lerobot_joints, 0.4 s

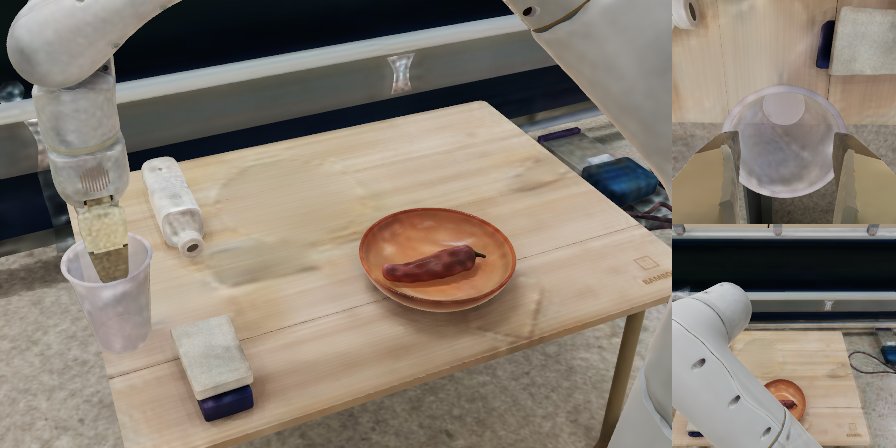R joints 55 48 21 74 -14 60 -14, 510 409 127, 0 0 -100, -100 0 0, 79. Camera -232 442 665, 75 -33 -58, -40 -92 0
{"j1.pos": 55.0, "j2.pos": 48.1, "j3.pos": 21.0, "j4.pos": 74.4, "j5.pos": -14.3, "j6.pos": 60.3, "j7.pos": -13.6, "grip.pos": 60}

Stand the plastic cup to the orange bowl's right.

{"j1.pos": 55.0, "j2.pos": 46.2, "j3.pos": 21.0, "j4.pos": 73.8, "j5.pos": -13.5, "j6.pos": 62.6, "j7.pos": -14.1, "grip.pos": 58}
